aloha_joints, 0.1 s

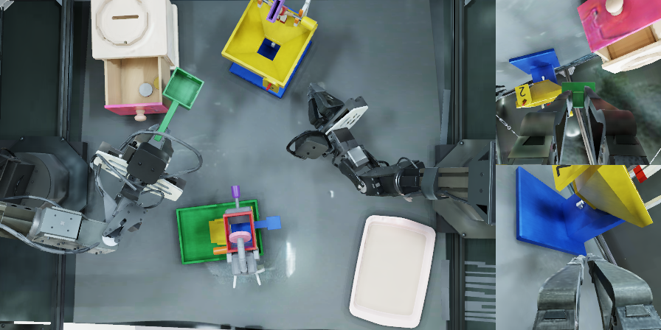R joints -3 21 51 -117 67 111, 199 -111 73, 84 48 -25, 47 -43 77, 0. L joints -19 -8 44 63 74 -105, 96 175 169, 82 -24 -51, 43 86 28, 11. Camera 6 -4 876, 5 3 -100, 1 -100 -3
[-0.325, -0.132, 0.774, 1.104, 1.289, -1.830, 0.19, -0.057, 0.367, 0.888, -2.046, 1.169, 1.945, 0.00]

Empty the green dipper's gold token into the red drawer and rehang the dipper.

[-0.258, -0.023, 0.758, 1.201, 1.154, -1.989, 0.00, -0.057, 0.367, 0.888, -2.046, 1.169, 1.945, 0.00]
